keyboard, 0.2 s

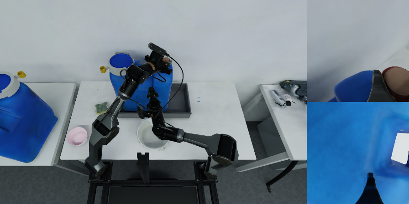R 7 687 461, -16 12 98, -18 -98 9, 54. L 72 564 569, 57 37 74, 78 3 -62, 42. Camera 996, 2 86 51, 100 -2 0

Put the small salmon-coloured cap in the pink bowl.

L> a39 r3 s21 k2 q2 j2 x12
